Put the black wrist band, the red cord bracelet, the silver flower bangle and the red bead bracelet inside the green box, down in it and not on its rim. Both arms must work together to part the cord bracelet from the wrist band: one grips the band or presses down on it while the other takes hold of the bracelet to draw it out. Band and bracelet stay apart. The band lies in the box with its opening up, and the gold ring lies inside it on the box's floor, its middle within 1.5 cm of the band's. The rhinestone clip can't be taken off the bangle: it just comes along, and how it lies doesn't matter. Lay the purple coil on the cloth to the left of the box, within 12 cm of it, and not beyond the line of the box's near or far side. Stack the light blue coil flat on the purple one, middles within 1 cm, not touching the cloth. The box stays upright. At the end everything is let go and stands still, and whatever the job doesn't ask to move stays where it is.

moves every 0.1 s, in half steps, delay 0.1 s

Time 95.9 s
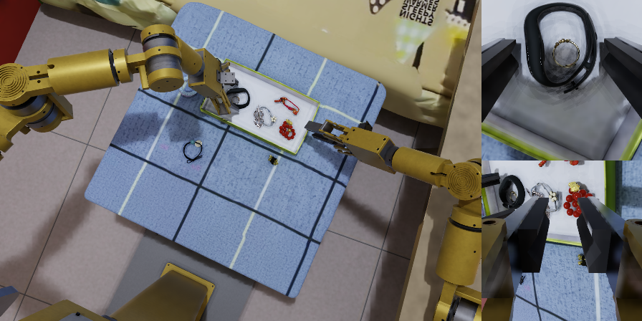C582 R550735299449576539564565458021e606692202 L503759326536593500502499400062e406669302

hold
hold
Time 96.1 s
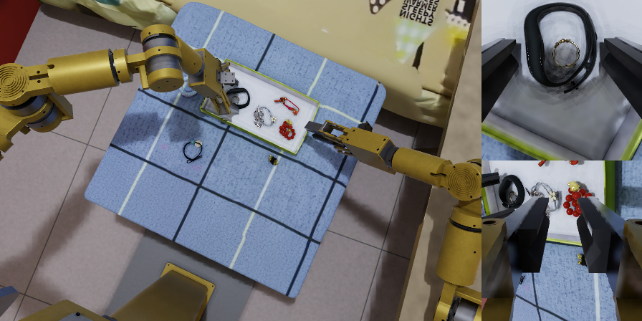C582 R550735299449576539564565458021e606692202 L503759326536593500502499400062e406669302

L500484500
L500466500
L490432499
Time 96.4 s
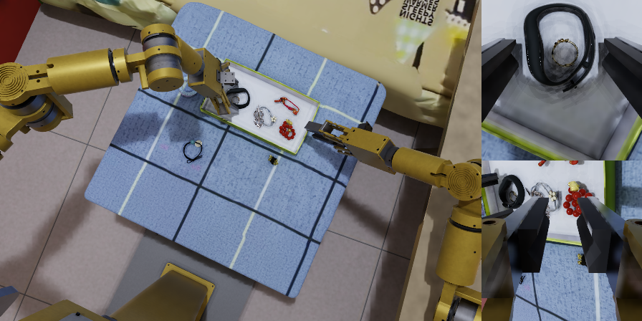C582 R550735299449576539564565458021e606692202 L503758326535594500502500400062e406668302

L478404501
L444418501
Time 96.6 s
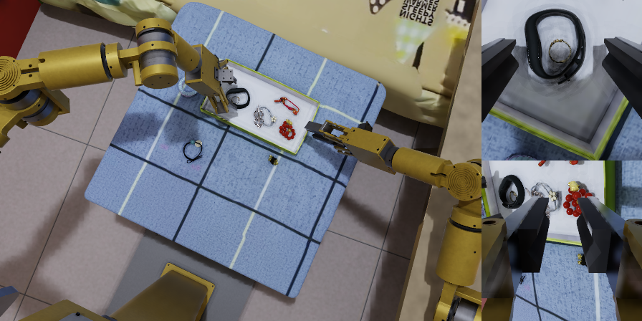C582 R550735299449576539564565458021e606692202 L501750325535594500502499400062e404665305

L414440499
L426466501
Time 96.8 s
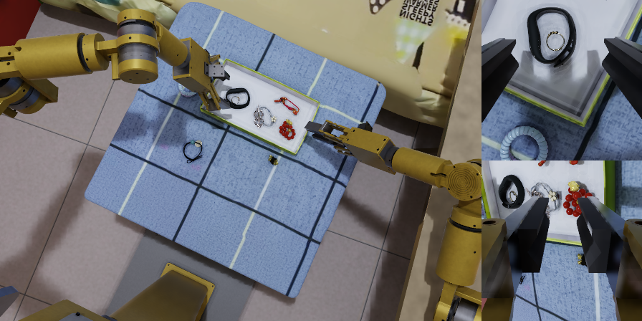C582 R550735299449576539563565458021e606692202 L495742324535594500501499400062e397662309

L454482503
L478492503
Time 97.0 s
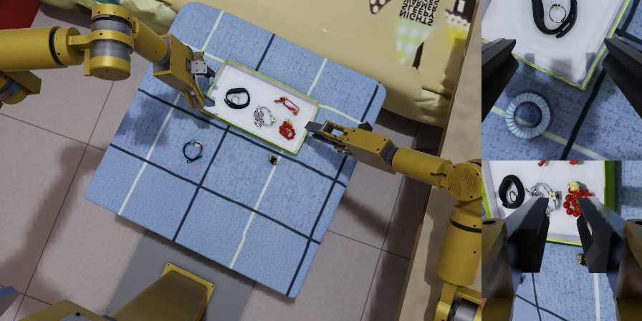C582 R550735299449576539563565458021e606692202 L488739324535594500502499400062e389662313

L492498503
hold
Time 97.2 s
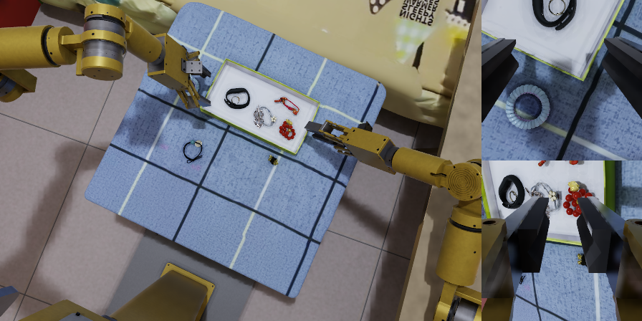C582 R550735299449576539563565458021e606692202 L486738324535594500502499400062e387662314

hold
hold
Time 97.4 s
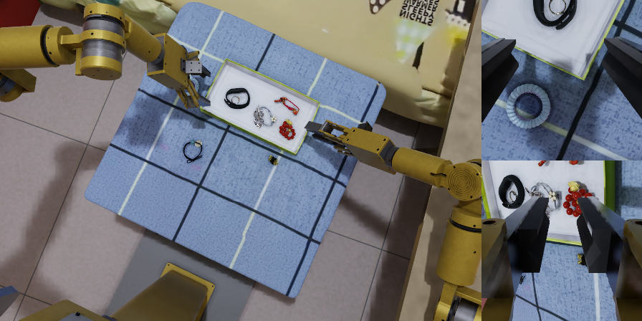C582 R550735299449576539563565458021e606692202 L486738325535594500502499400062e387662314

hold
hold
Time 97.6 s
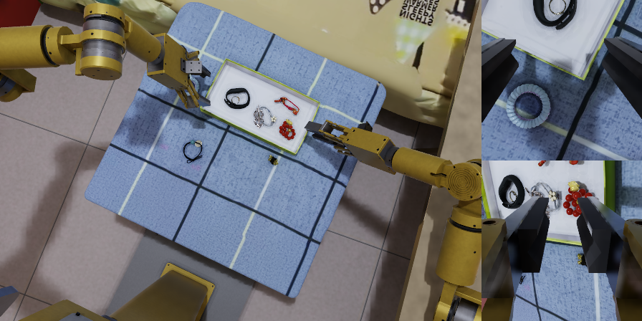C582 R550735299449576539563565458021e606692202 L486738325535594500502499400062e387662314

hold
hold
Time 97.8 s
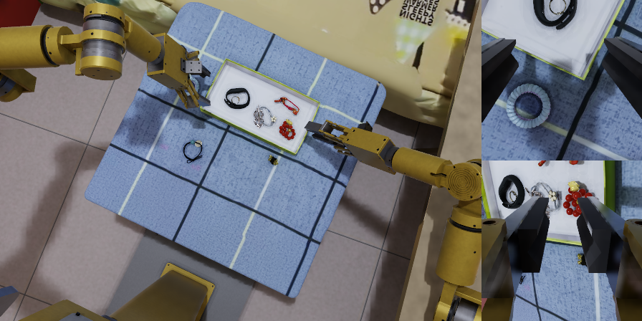C582 R550735299449576539563565458021e606692202 L486738325535594500502499400062e387662314

hold
hold
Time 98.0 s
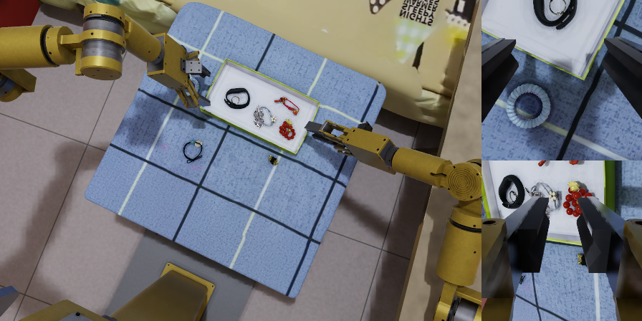C582 R550735299449576539563565458021e606692202 L486738325535594500502499400062e387662314

hold
hold
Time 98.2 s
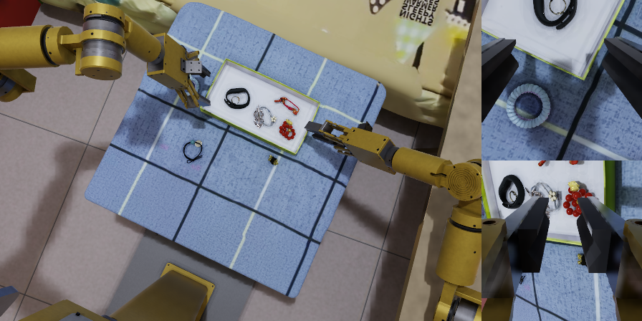C582 R550735299449576539563565458021e606692202 L486738325535594500502499400062e387662314

hold
hold
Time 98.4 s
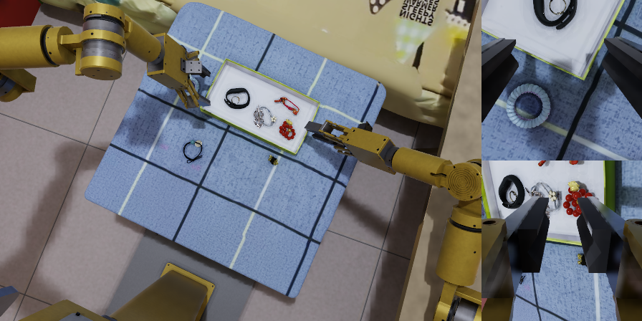C582 R550735299449576539563565458021e606692202 L486738325535594500502499400062e387662314

done
